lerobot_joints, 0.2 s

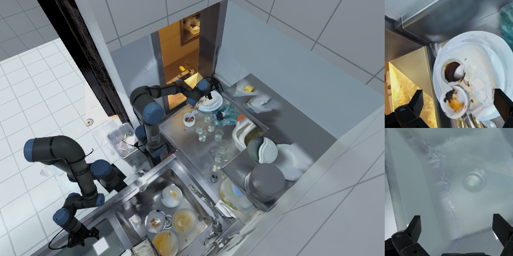R joints -132 -93 -147 -5 103 -12, 263 -515 428, 45 -10 -89, -44 -89 -12, 88. L joints -7 -95 -113 -31 106 25, 131 773 608, -21 52 -83, 83 -35 -43, 87. Camera 755 -151 1900, -33 39 -86, 75 66 1
{"right_j1.pos": -131.6, "right_j2.pos": -93.1, "right_j3.pos": -147.2, "right_j4.pos": -5.1, "right_j5.pos": 103.0, "right_j6.pos": -11.5, "right_grip.pos": 100, "left_j1.pos": -7.2, "left_j2.pos": -95.0, "left_j3.pos": -112.9, "left_j4.pos": -31.1, "left_j5.pos": 106.2, "left_j6.pos": 24.7, "left_grip.pos": 100}

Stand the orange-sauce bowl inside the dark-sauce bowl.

{"right_j1.pos": -131.6, "right_j2.pos": -93.1, "right_j3.pos": -147.2, "right_j4.pos": -5.1, "right_j5.pos": 103.0, "right_j6.pos": -11.5, "right_grip.pos": 100, "left_j1.pos": -7.2, "left_j2.pos": -94.4, "left_j3.pos": -120.4, "left_j4.pos": -26.1, "left_j5.pos": 106.9, "left_j6.pos": 26.1, "left_grip.pos": 100}
